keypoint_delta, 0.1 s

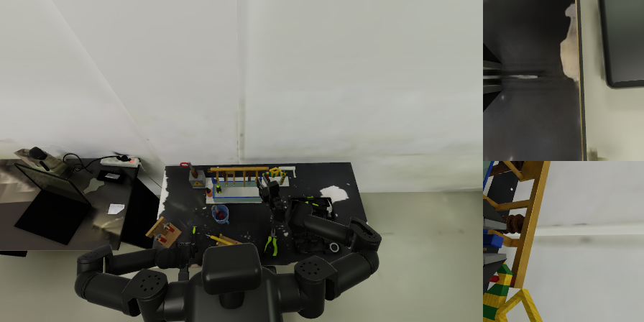R 102 1061 448, -32 35 88, 94 0 34, 26. L -265 1280 146, 1 96 26, -100 0 2, 17. Camera 1300, 0 89 47, 100 0 0

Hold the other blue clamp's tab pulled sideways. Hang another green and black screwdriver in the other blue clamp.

R500500500524500509476500491 L500500500517501497483501498
